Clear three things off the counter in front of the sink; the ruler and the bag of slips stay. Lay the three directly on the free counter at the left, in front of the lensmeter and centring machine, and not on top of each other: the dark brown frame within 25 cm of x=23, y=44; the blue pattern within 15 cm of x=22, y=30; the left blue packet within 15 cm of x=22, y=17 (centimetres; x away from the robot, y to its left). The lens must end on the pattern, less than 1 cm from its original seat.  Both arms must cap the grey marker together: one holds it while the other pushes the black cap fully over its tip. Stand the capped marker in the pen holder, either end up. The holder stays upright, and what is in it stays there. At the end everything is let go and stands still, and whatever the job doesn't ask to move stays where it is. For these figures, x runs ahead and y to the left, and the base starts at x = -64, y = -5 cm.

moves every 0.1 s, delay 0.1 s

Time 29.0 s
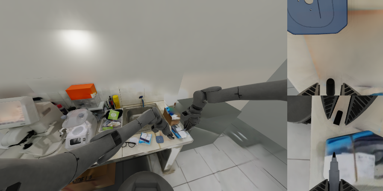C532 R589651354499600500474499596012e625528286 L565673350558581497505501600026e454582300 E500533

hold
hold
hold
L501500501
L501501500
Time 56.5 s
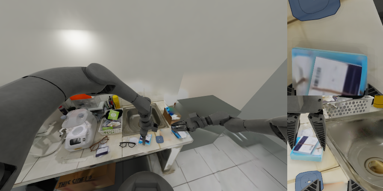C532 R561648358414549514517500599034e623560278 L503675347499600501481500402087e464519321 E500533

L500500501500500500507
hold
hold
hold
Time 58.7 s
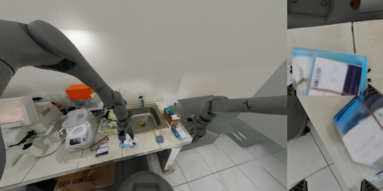C533 R596665340499600501528500596068e627538276 L463663338500600502400500495086e440498316 E500533

Re500493502 L486497492499516500500
Re500492503 L491498493499512500500e480501497
R501497506 L493498494499508500500e476503498
R501499502 L496500494
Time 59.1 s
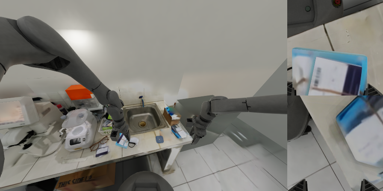C533 R596666340499600500528500596068e627537277 L457662336500600502401500517086e436497315 E500533

L499500494
L500500496
L500500496
L500500497
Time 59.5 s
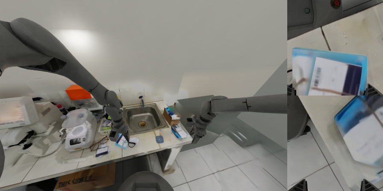C533 R596666340499600501528500596068e627536277 L457662336500600501401500517086e433498314 E500533

L500500497
L500500497
L500500498
hold
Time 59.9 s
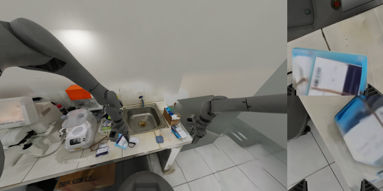C533 R596666340499600500528500596068e626536277 L457662335500600501402500517086e433498314 E500533

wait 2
B500502506
B498504511
B497507516
B495510518
B493512520
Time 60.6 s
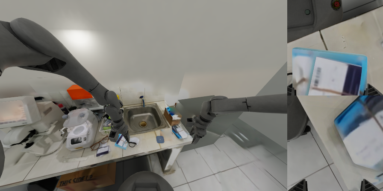C532 R598663341500600500527500596068e628533278 L458659335500600500401500516086e434494314 E500533

B492513520
B491513520
B491513520
B491512520
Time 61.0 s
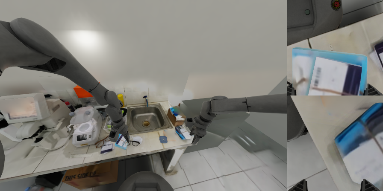C533 R596666338500600500527500596068e627537276 L456663332500600500401500516086e433498311 E500533

B491512520
B491512519
B491513519
B491513519
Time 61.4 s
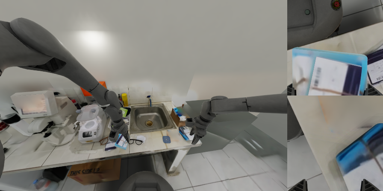C533 R597664340500600500528500596068e627534277 L457661334500600500401500517086e434496314 E500533

B491513520
B491513520
B491513520
B491513520
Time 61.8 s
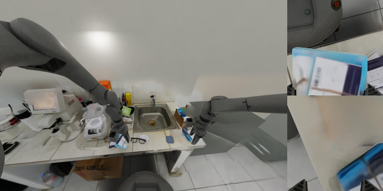C533 R597663339500600500528500596068e628534276 L458660334500600500401500517086e434495313 E500533

B491513520
B491513520
B491513519
B491513519
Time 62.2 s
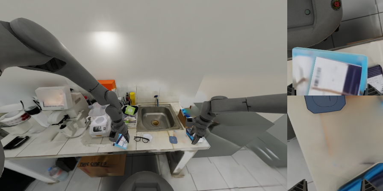C534 R597667336500600500528500596068e627537274 L457663331500600500401500517086e434498310 E500533

B491513519
B491513520
B491513520
B491513520
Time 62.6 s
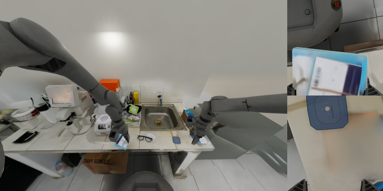C534 R597670336500600500527500596068e627540273 L457666330500600500401500517086e433501310 E500533

B491513520
B491513520
B491513519
B491513519
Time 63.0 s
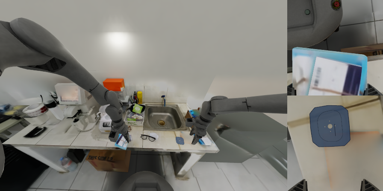C533 R602671340500600500528500596068e632541277 L462667335500600500401500517086e438502314 E500533

B491513519
B491513520
B493510514
B495508509
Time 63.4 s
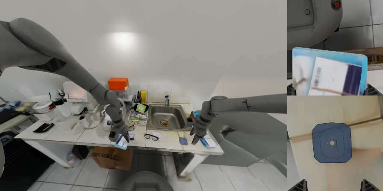C533 R598666341500600500527500596068e629536278 L458662335500600500401500517086e436498315 E500533

B496505504
hold
hold
hold
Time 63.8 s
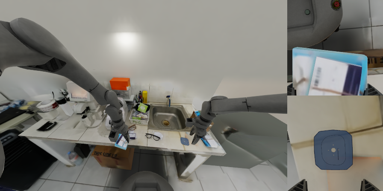C533 R600666341500600500528500596068e629536278 L460662336500600500402500518086e435498316 E500533

hold
L492500502
L484501505
L471501511e473506495
L461501514e464508492
L450503515
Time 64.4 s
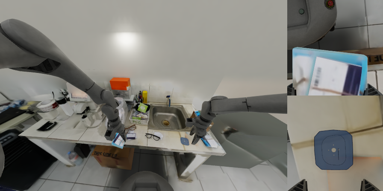C533 R600666341500600500528500596068e629536278 L451663339500600501402500519086e430499315 E500533

L444504516
L442502519e465513488
L442501520e463516487
L441504515
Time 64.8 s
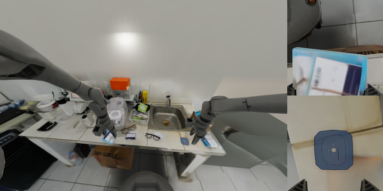C533 R600666341500600500528500596068e629536278 L426663348500600501402500519086e418503311 E500533

L441505514
L440504516e482520494
L440503517e482523495
L446511510
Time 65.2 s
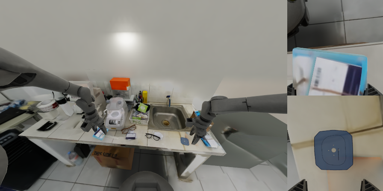C533 R600666341500600500528500596068e629536278 L406664355500600501402500519086e411509309 E500533

L454517508
L475523505
L490527502e499528504
L500524501e497523501
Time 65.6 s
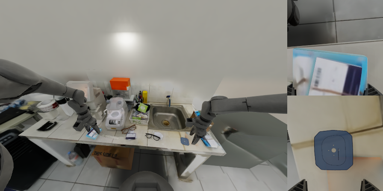C533 R600666341500600500528500596068e629536278 L392671360501600502402500519086e410520311 E500533

L496521493
L497514494
L500508500
L502504503
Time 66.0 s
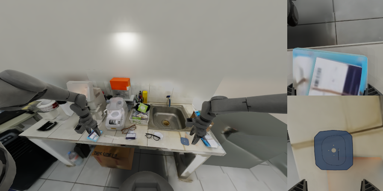C533 R600666341500600500528500596068e629536278 L390677357500600500402500517086e410525311 E500533

L502502502
L502501502
L502500502
L502500502
L502501502
L502500502
hold
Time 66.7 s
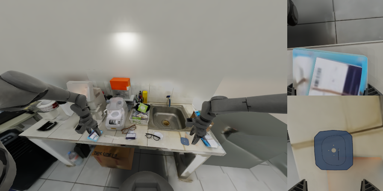C533 R600666341500600500528500596068e629536278 L391677357500600500402500518086e410526312 E500533

hold
hold
L500500501500501499516
L500500500500501499516
L498501499500500500511
